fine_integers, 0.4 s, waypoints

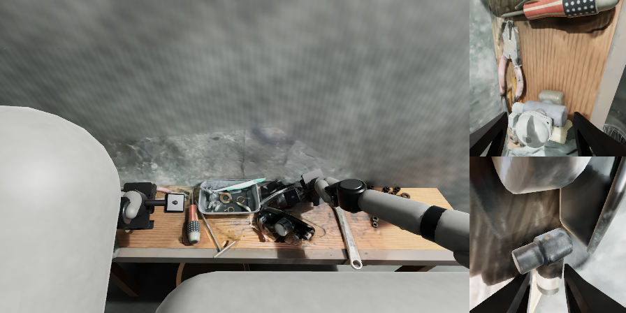R 544 -181 20, 53 9 -85, 78 35 52, 28. L 390 290 141, 42 1 -91, -91 -3 -42, 59. Base. Camera 64 60 671, 70 1 -71, 0 -100 -1
54431,-18079,1964,15024,22233,5334,2847,39040,28963,14142,-20135,19467,-4313,5923,0,0,0

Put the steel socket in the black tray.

54665,-18065,1810,14983,22226,5376,0,39039,28967,14139,-20112,19476,-4326,6038,0,0,6
